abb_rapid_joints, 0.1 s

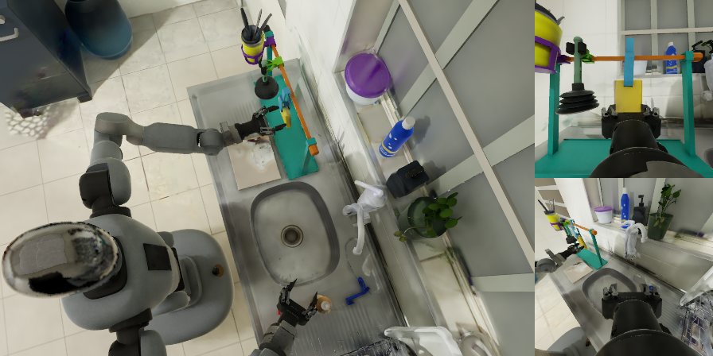R joints -73 -25 34 128 104 -23 -4, 454 -190 306, 59 49 -64, 64 -77 1, 65. L joints 80 -37 -17 -93 -47 -28 -16, 592 420 164, 99 3 14, 3 -100 0, 72. Camera 347 -166 1444, 8 28 -96, 96 -29 0
T_ROB_R: MoveAbsJ [-73.0,-25.1,33.7,128.2,104.2,-23.0,-4.1], vmax, fine, tool0;
T_ROB_R: g_MoveTo 65.4;
T_ROB_L: MoveAbsJ [80.3,-36.7,-16.8,-93.4,-46.7,-27.6,-16.5], vmax, fine, tool0;
T_ROB_L: g_MoveTo 71.6;

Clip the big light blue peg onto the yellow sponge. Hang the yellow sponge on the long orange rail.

T_ROB_R: MoveAbsJ [-73.0,-25.2,33.7,128.2,104.3,-22.9,-4.1], vmax, fine, tool0;
T_ROB_R: g_MoveTo 65.9;
T_ROB_L: MoveAbsJ [78.8,-37.9,-16.2,-92.6,-46.3,-27.3,-16.6], vmax, fine, tool0;
T_ROB_L: g_MoveTo 30.8;
